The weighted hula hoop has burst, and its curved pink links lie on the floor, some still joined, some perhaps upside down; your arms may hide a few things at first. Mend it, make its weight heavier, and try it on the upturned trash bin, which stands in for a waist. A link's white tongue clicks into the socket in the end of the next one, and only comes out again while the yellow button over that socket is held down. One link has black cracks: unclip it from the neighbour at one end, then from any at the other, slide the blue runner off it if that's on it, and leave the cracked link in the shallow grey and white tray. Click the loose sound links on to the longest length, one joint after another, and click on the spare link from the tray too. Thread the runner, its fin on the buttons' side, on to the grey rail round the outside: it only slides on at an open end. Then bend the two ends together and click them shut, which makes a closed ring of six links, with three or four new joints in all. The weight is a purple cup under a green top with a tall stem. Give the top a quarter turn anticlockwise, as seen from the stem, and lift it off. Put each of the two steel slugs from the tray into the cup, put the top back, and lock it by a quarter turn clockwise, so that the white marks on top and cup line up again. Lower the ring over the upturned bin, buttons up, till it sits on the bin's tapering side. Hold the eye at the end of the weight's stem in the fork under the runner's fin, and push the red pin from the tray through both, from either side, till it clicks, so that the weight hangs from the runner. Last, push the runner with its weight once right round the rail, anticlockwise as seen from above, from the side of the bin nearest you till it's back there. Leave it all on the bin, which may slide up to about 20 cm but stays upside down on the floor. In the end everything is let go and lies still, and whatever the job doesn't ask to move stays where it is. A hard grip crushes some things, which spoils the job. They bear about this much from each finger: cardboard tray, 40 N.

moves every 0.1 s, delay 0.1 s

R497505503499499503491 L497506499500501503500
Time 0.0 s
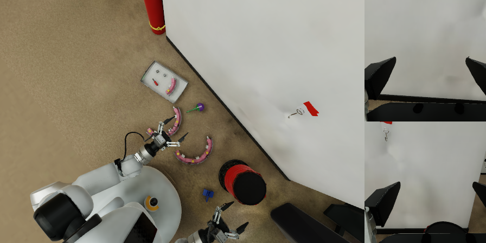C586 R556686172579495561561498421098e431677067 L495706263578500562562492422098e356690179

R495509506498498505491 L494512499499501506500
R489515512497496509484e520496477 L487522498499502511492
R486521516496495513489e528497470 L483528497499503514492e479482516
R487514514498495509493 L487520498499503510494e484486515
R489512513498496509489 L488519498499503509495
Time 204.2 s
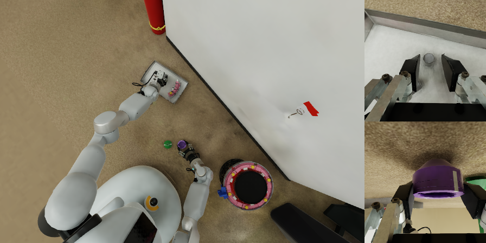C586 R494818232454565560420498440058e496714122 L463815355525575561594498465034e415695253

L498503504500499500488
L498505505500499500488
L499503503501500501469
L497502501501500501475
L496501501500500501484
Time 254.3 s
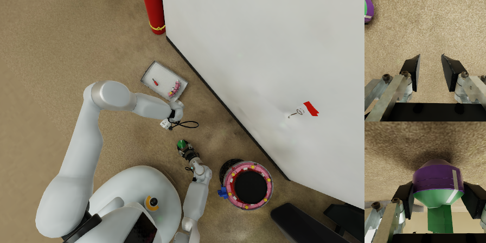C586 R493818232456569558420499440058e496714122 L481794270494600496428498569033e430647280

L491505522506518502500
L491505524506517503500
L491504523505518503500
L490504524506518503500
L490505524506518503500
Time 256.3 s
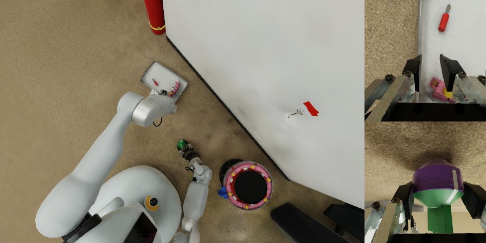C586 R493818232456569558420499440058e496714122 L455805321482586548557470576029e456652270

L495504513502509507500
L496503512502508505500
L496503510501507505500
L495503508501506505500
L499502507501505504500
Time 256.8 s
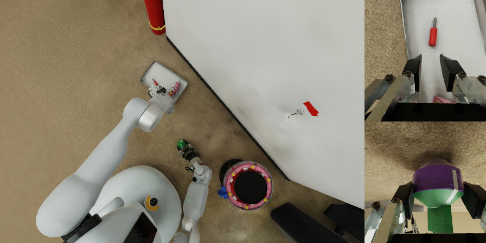C586 R493818232456569558420499440058e496714122 L452806328480582553570474567029e459657266

L499503505501505503500
L500502503501503501500e495503502
L499502503500503502500e494503502
L498502504500503503500
L498502504501503502500
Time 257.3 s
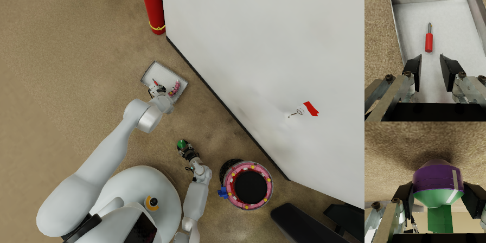C586 R493818232456569558420499440058e496714122 L451806330480581555575476562029e458659266

L499501502
hold
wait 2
L501505503
L500509506499501501500
L497516510
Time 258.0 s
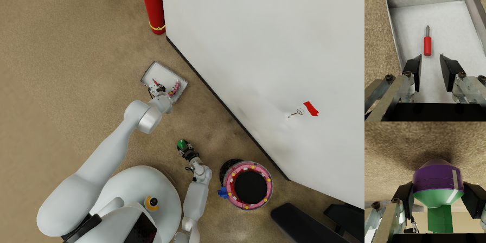C586 R493818232456569558420499440058e496714122 L450809332480580556577478560029e457663264

L497518513
L497515511
L499512510
L500510508e488517496
L500509506e488515496
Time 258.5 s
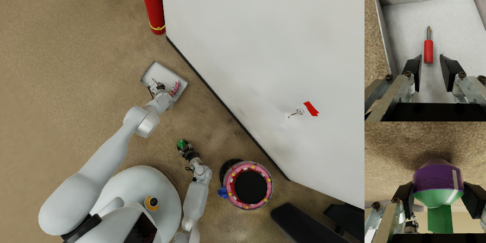C586 R493818232456569558420499440058e496714122 L449816337480580556578479559029e453673261

L498507505
L498505505
L498505504500500500488
L498506503500500500488
L499505501500500500492
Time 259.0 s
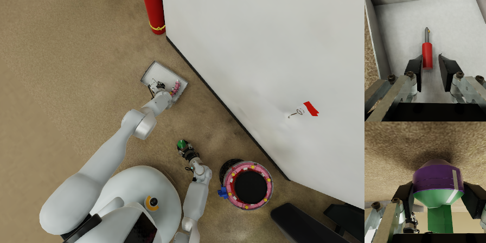C586 R493818232456569558420499440058e496714122 L447819340479580556577478559019e450678259

L500503500500500499480
L500503498499500499482
L499502497499500500486
L498502496499500500486
L498502496499500500486
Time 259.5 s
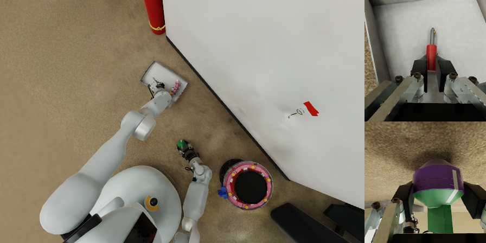C586 R493818232456569558420499440058e496714122 L447819340480580557578478559014e449680258

L498503496
L498503497
L498503497
L498503496
L498503496
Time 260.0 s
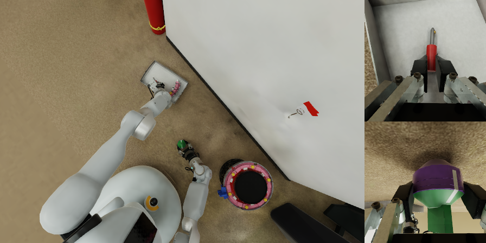C586 R493818232456569558420499440058e496714121 L447819340480580556578478559014e449680258

L499502496
L499502497
L499502497
L499502497
L499502497
L499502497
L499502497
L499502498
L499502498
L499502498
L499502497
L499502497
L499502498
R500495500 L499502498
R500491500 L499502497
R501484500502497497490 L499502497
R502478503504494494490 L499502498
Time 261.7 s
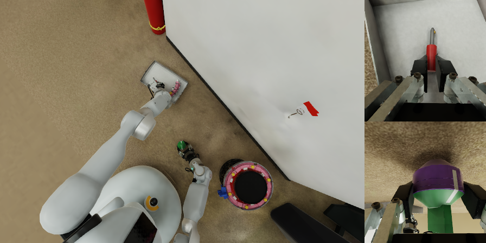C586 R494817230456570557420499439058e497714119 L447819340480580556577478559014e449680258

R504482502506491491490 L499502498
R504487500508489489490 L499502497
R505491496508488487490 L499502497
R505492496508487486490e520495484 L499502498
R504492498508487487490e523494485 L499497498
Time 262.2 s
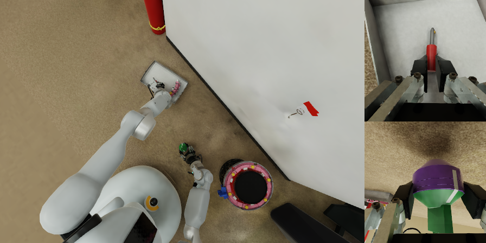C586 R498813227461573556435521427058e501713111 L447819340480580556577478559014e449677260

R504492498508487487490 L499492498
R504492499508487487490 L501477498500499499490
R504492498508487487490 L503463502
R501492501505492492490 L504470506
R501492502505492492490 L507477495499498495490e496466519
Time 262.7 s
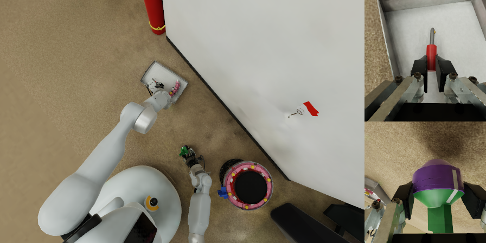C586 R501812223465576555458540419058e509711104 L448811337480582554576478561014e452665266

R503492500506488489490e517493493 L510474487497496491490e491457523
R503493500504492493490e515494496 L510477496499496493490
R503492502504492493490 L514486489498495492490
R502492502506489490490 L517489480496493489490
R502493501505491492490 L515489486498495490490
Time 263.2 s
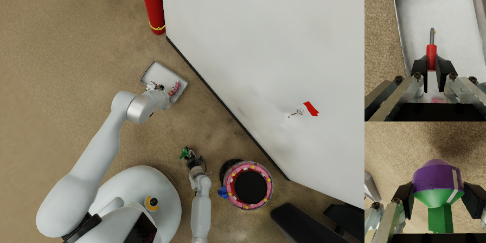C586 R504811221469578555480551416058e514708101 L453804326489588546567472569014e448652273

R501493501504492492490 L515489485497495490490
R502493500505489490490 L516489479495493488490
R501493501505491493490 L515488488498494491490
R502493501504491492490 L515489485497494491490
R503493500505489490490 L518489480495492489490
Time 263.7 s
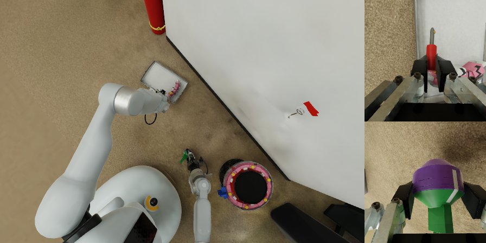C586 R506811218473580554502556417058e518706098 L460802314500593537554468578014e442644278

R501492502505492493490 L513490488496494491490
R501493500504492492490 L514490487496494491490
R502493500504489490490 L516488482495492489490
R501493502504491493490 L514490486496494491490
R502493502504491492490 L514490486496494492490
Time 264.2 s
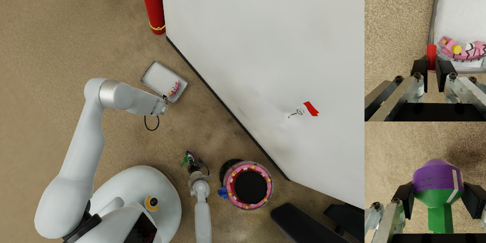C586 R508809216477581554524559423058e522703095 L467798301513596526538471588014e434639281

R502493499503488490490 L517489483494492490490
R501493500503491492490 L514490487496493492490
R501492502503491492490 L512491487495493493490
R501494499503489490490 L517490481493492491490
R501493501503491493490 L513491488495494493490e482499502
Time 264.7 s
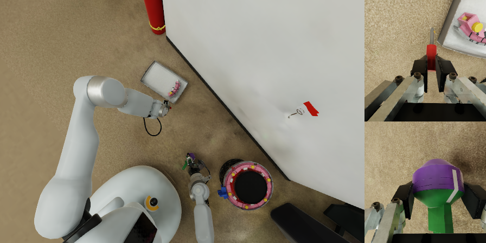C586 R510808213482583553548554431058e526701094 L476795288525595516521478595014e427638282

R501493501503491493490 L512491486495494493490e481501502
R503493500504488490490 L514491480492491491490
R501494500503491493490 L510494484494493494490
R501494500503491493490 L510494485494494494490
R502493500503489490490 L515492480491492492490
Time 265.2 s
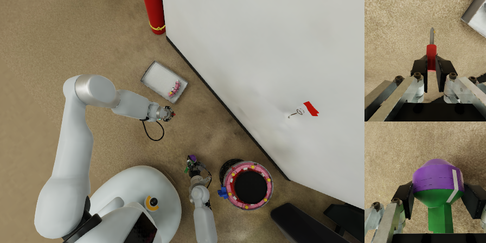C586 R512808210485583553566548442058e530698092 L483791277537593507508490599014e419639283

R501494500502492492490 L509494485493494495490
R500494501502491492490 L510494485494494495490
R502494499502488490490 L515493480491492493490
R502494500502491493490 L510495484493494495490
R501494500502491493490 L510495486493494495490
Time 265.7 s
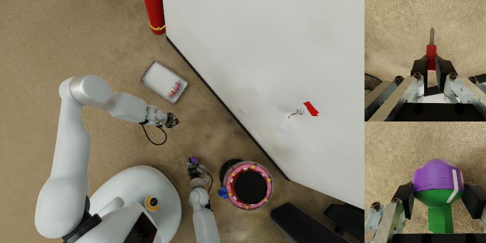C586 R514807207490585552581537455058e533695091 L490788265547588497497505600014e415641283

R501494499502488490490 L514493480490493493490e487510498
R500495500502491493490 L509496484492495495490e489509498
R500494500501491493490 L509496485492494496490
R503494499501488490490 L514494480490493495490
R502495500502491492490 L511495484492495496490
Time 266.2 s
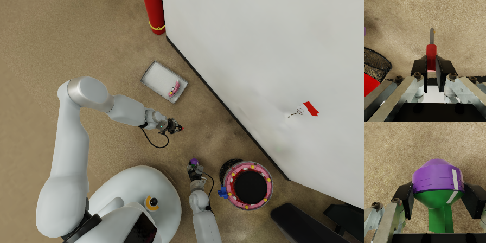C586 R515806204495585552594522473058e536692091 L498783251558580486487526596014e411646282

R501495500502492493490 L510496485492495496490
R500495499501490492490 L512495484491494496490
R501495500501491493490 L510497484492495496490
R500495502501495496490 L506499493496498498490
R499495502501496497490 L504500495497498499490
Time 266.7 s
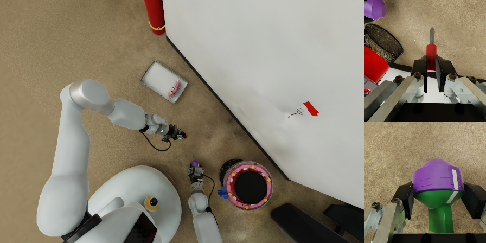C586 R516806202499585552598510485058e539690091 L503780242565573479482542589014e410650281

R499495503501495496490 L505499496496498499490
R500496502500495496490 L505500493496498499490
R500496502501496497490 L504501497497498499490e496507498
R500495503501497498490 L503501498e496506498
R499496503501497498490 L501501501499499500490
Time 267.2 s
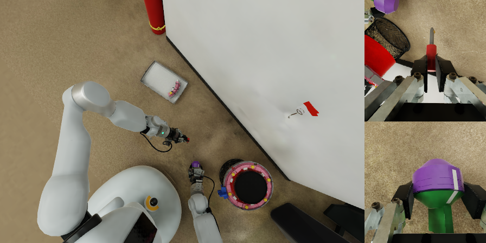C586 R517806200501586552600504492058e540689091 L506779237569569475481549585014e410653280

R498495504501497498490 L502501501498498500490
R498496503501497498490 L501502500498498500490
R499496504501497498490 L502502501499499500490
R499496504 L501502502
R499496505 L500502505
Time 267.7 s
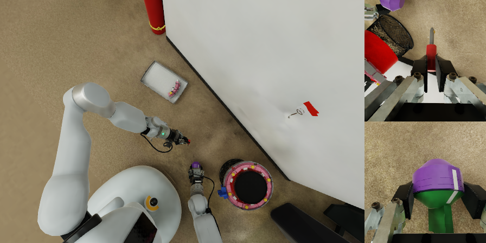C586 R517806200501586552600501496058e541688091 L507778235570567474480553582014e409654279

R498496505 L499502506
R497496505 L499502506
R497496505 L499502504
R498497504 L500501503
R499498503 L499501502
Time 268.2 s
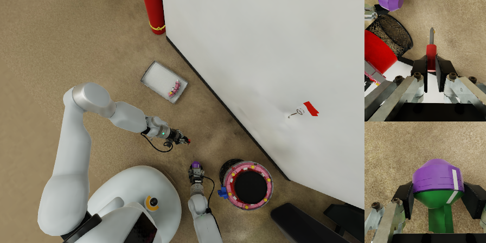C586 R517805200501585552600501496058e541688091 L507778235570567474480553583014e409654279

R499499501
hold
hold
R502500497499495495490 L507497488494498498490
R505499494499490490490 L515493474487495495490
R504499494499492492490 L514494475489496495490
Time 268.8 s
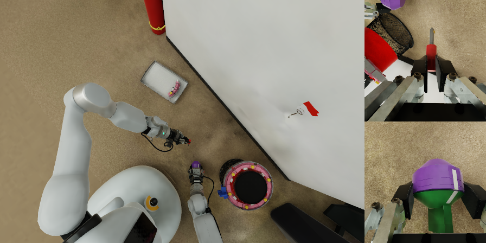C586 R517805200503585552600495502058e542688091 L509778233572564473479557579014e409656279

R505500492499492492490 L513495475489497496490
R506499492499489490490 L517492473486496495490
R505500492498491493490 L514493475489497496490
R505500493498491492490 L513494477489497496490
R506499493499489490490 L517492473486496495490
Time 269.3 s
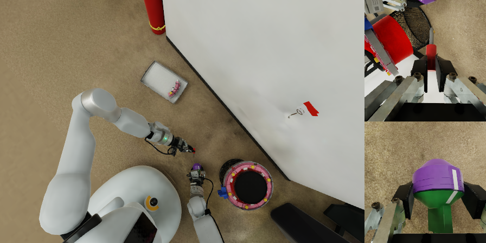C586 R519805197507586551596480519058e545685092 L516774221578552465479574564014e412664276

R505500492499492492490 L514494476489498496490
R506500492499492492490 L514494476488498496490e501520489
R506499492498489490490 L517493473485497496490e502525486
R505500492498492492490 L513495476488498497490
R505500493498492492490 L513494477489498497490
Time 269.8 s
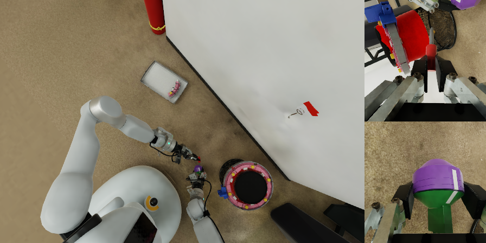C586 R521805193513585551586465537058e548682093 L524770207583536457483589542014e414675270

R506499492498489490490 L516492474486497496490
R506499493498492493490 L513493475488499496490
R505500492497492492490e509493509 L513495477488499497490
R506500492497489490490e510492511 L517493476485498497490
R504499495498491492490 L513494475488500497490
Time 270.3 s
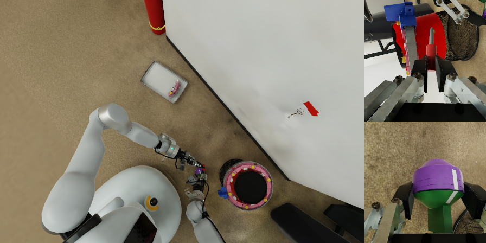C586 R523805189518584551571453553058e551680096 L531766195586520453487597519014e419684264

R505500493497491492490 L513495477489500497490
R505499492497488490490 L517494476487499497490
R504500494498492493490 L513495478490499498490
R504500493498492492490 L512498481494499498490e505515484
R506499492497488488490 L515499480495499499490
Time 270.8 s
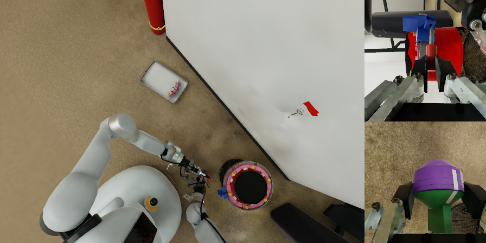C586 R525805186522583551553446566058e554677099 L537764185587509451491600503014e424692255

R507499490495486487490e509492515 L514497478497500499490
R506500490495486488490e509492517 L511498485
R507499491495486488490 L506501495
R509500488494487487490 L503500497
R505500493496493492490
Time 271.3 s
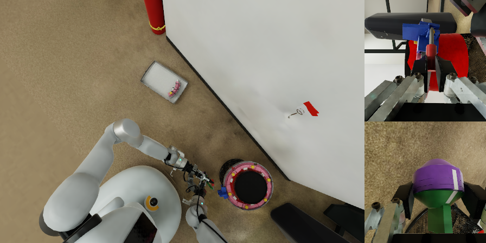C586 R527805181527582551524443579058e556675103 L541764178586507450492600500014e427695251

R508501487495495491490e472515452
R508500488495491489490
R507500489495489489490
R507500488494488488490
R508500487494488488490
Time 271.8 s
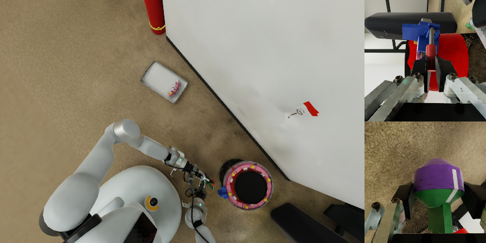C586 R531805176534580550493449586058e548679087 L541764178586507450492600500014e427695251

R507500488494488488490
R507501487493487488490
R508500488492488488490
R509499489492488488490e499498496
R507499491493487488490e497500493
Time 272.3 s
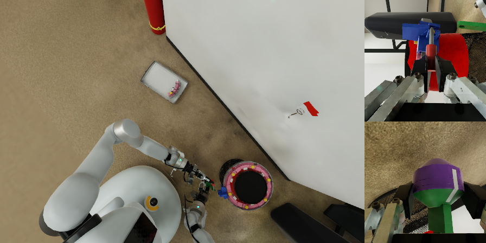C586 R535805171540578549465463586058e549678087 L542764178587507450492600500014e427695251

R507501487492489488490
R508501486492488488490
R508500489492488489490e498499494
R511500490492489489490e495500490
R512500492495494493490
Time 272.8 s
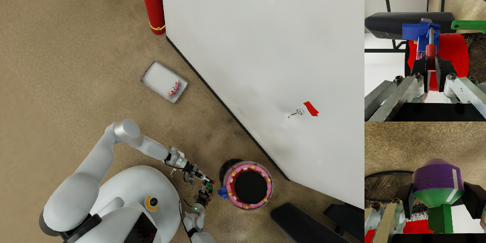C586 R539804166545575549439485578058e548677086 L542764178587507450492600500014e427695251

R511499495498497496490
R511498497499498497490
R510499497498499498490e496499491
R510499498e494500489
R509498499
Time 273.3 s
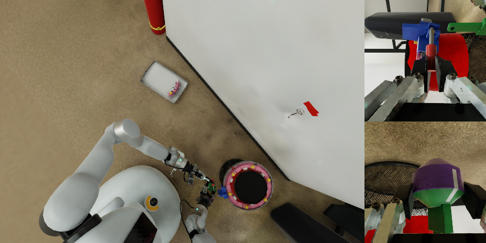C586 R544803165546574549434492575058e547677083 L542764178587507450492600500014e427695251

R506499499
R504499498
R503500498
R503500499
R502500499
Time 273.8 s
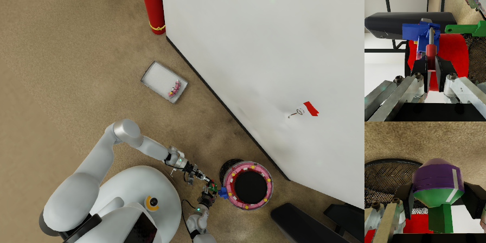C586 R545803164547574548434492575058e547676081 L542764178587507450492600500014e427696250

R502500499
R502500499
R502500499
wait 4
R501498501500499499490 L502500500500499500490
R502496502501499498490 L504501501
R503494502501499497490 L506502501500498499490
R501495501 L508503502
R500495501e494500491 L506502501500498499490
R500495501e493500490 L506501502
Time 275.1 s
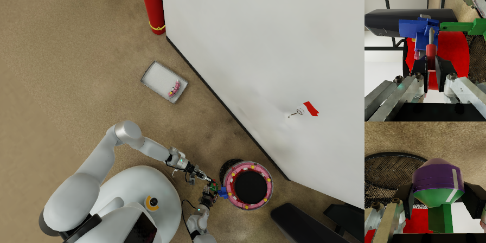C586 R547801165548572550433494574058e547676081 L545765178588506453493600500014e428697249

R498496500 L506502501500498499490
R497496501 L507501502
R498496501 L505501501
R499497500 L503501501
R499498501 L501500500
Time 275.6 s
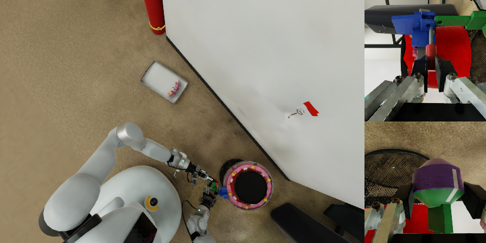C586 R547799165548572549433494574058e546675078 L547766179589506455494600500014e430698247

R500498501e496501495 L500499500
R500498501e496501495
hold
R498500500
hold
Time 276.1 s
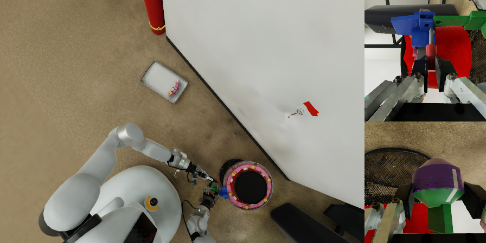C586 R547799165548572549433494574058e545675077 L547766178589506455494600500014e430698247

hold
hold
hold
hold
hold
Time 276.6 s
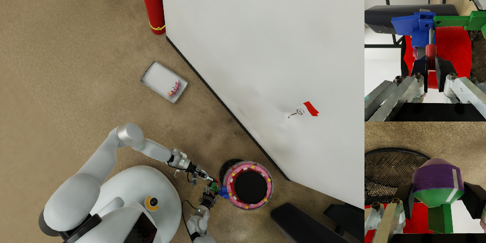C586 R547799165548572550433494574058e545676077 L547766178589506455494600500014e430698247

R500502500
R500505500
R500507500
R501508500
R501506500
R503504498e494503496
R505504497e494502494
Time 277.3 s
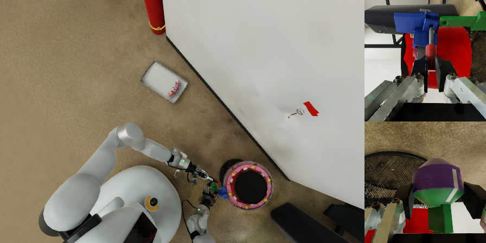C586 R547801165548572550433494574058e544677078 L547766179589506455494600500014e430698247

R506503496
R506502496
R503501498
R502501498
R502501498
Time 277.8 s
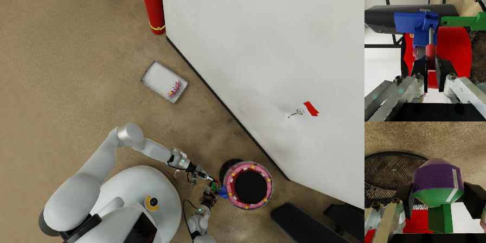C586 R548802165548572550433493574058e543677076 L547766179589506455494600500014e430698247

R502501498
R502501499
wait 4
R500499500
R499497501
R499495501
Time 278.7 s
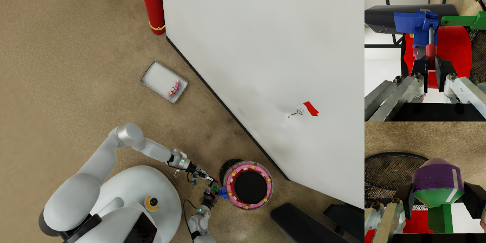C586 R549802164548572550433494574058e543677076 L547766179589506455494600500014e430698247

R499494501
R500494501
R500493501
R500494501e497499494
R500495501e496500494
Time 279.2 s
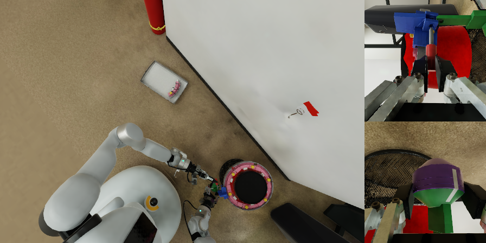C586 R549800164548572549433494574058e543676075 L547766179589506455494600500014e430698247

R498498500
R498499500
hold
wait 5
R500498500 L501500499500499500490
R500496500
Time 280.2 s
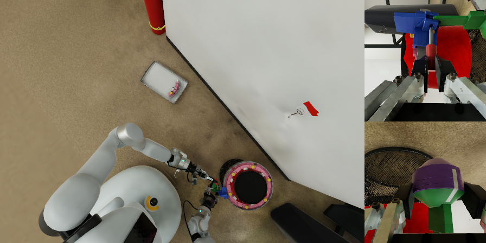C586 R548799164548572550433494574058e542675074 L547766179589506455494600500014e430698247

R501494500 L500500497
R502493501 L500500496501499500490
R502495502 L501500495
R501497502 L501500492
R501498501 L501500493
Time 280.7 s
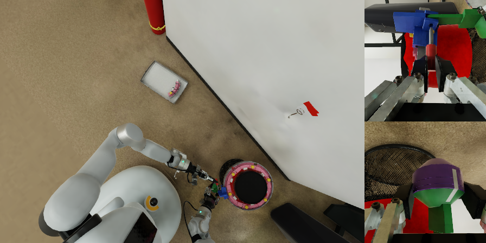C586 R548797164548572550433494574058e543674073 L548766178590506456494600501014e430698246

L501500493
L501500496
L501500497
L500500498
L500500498
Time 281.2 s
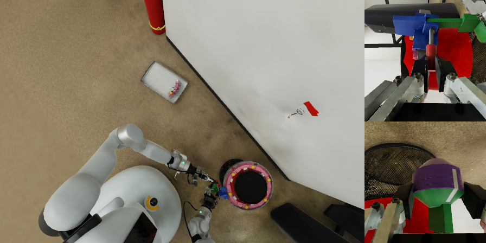C586 R549796164548572550433494574058e543674073 L548766176590506456494600501014e430699245

L500500498
L500500498
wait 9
L501500499
L501500497
L501500496
L502500495
L502500493
L502501492
L502501492
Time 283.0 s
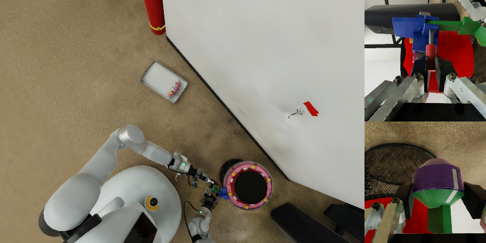C586 R549797164548572549433494574058e543674073 L549766174590506457494600501014e431700244

L502500492
L501500495
L501500495
L500500498
hold
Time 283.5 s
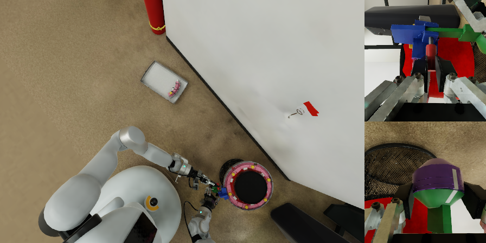C586 R549797164548572549433494574058e543674073 L550766172590506457494600501014e432700243

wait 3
L500500497
L501500496
L501501494
L502501492
L502500491
L502500489
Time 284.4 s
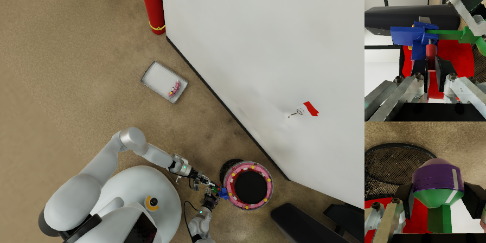C586 R549797164549572549433494574058e543674073 L550766171590506457494600501014e432701242

R498500502 L502500489
R498500502 L502499489
R497499503 L501499491
R496499503 L500499492
R496499503 L500499493
